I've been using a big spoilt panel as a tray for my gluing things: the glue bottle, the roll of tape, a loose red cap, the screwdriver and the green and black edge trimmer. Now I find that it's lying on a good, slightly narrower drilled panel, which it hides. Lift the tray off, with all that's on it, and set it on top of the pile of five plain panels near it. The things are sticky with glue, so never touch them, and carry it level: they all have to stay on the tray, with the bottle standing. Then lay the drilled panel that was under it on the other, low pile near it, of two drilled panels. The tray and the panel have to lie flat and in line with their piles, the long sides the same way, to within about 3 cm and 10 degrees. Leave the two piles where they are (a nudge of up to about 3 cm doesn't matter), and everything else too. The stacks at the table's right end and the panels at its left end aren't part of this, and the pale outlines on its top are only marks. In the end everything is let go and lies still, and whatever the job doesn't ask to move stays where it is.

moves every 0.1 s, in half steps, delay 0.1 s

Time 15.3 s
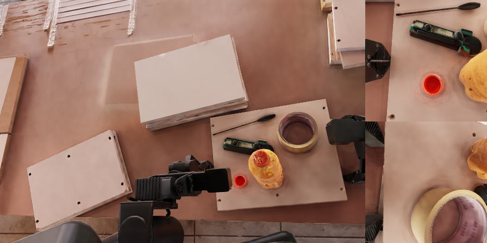C565 R536728300458591497495501600104e572628228 L457721297522592533505533406000e383670228

R467486504502496509500 L509490496
R471488505503496507500 L513494496501504496500
R475488503503496507500 L517498495501506496500
R475488503503496507500 L517500495500506498500
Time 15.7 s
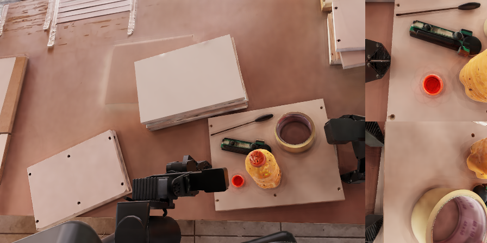C565 R535728300457590497495501600104e572629228 L456721297522592533505533406000e382670227

R475490503503496507500 L518502493
R475490503503496505500 L520504493
R477490502503498505500 L520504493
R477490502503498507500 L520504491
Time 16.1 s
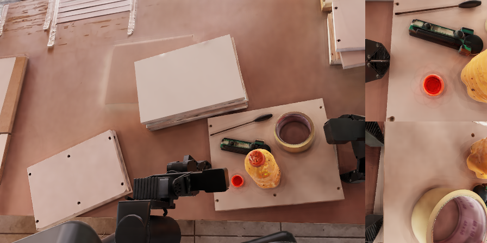C565 R534728300457590497495501600104e572629228 L456723297522592534505534406000e382670227

R477490502501496506500 L522504492501504496500
R479490502501496504500 L522504490501504496500
R479490502503496505500 L522502490499506496500
R477490502503496507500 L522502490499506496500e501498506
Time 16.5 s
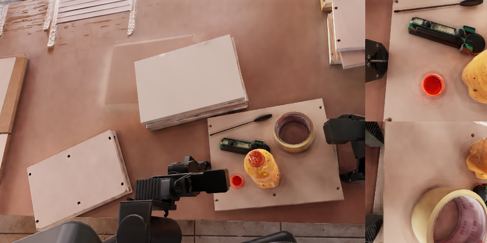C565 R534728300457590497495501600104e572629228 L456724297522591534505534406000e382670226

R477490502501496506500 L522500490500506498500e501498508
R477490502501496506500 L520498490500506498500
R475490502503496505500 L520498490498506498500
R475490502503496505500 L520498490498506498500
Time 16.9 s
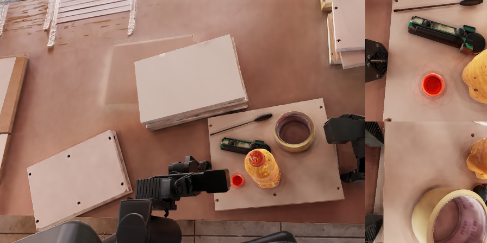C565 R534728300457590497495501600104e572629228 L457725298522591535505534406000e382670227

R475490502503496507500 L520498490498506498500
R475490502501496506500 L520498490498506498500
R475490502501496506500 L520498490498506498500
R475490502503496507500 L520498490498506498500
